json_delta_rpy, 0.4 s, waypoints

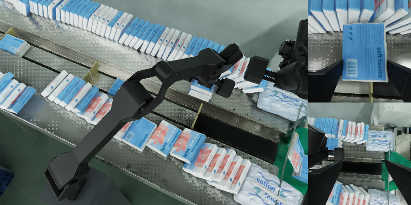R 459 -158 323, 47 4 -88, 6 -100 -2, 86. L 519 27 114, 38 8 -92, 0 -100 -8, 78. Camera -1 -13 864, 43 21 -88, 43 -90 0

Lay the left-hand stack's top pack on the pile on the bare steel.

{"right": {"position": {"x": -0.1, "y": 0.2, "z": 0.1}}, "left": {"position": {"x": 0.9, "y": -0.3, "z": -3.5}, "rotation": {"roll": 0.3, "pitch": 0.1, "yaw": 0.0}, "grip": 0.88}}
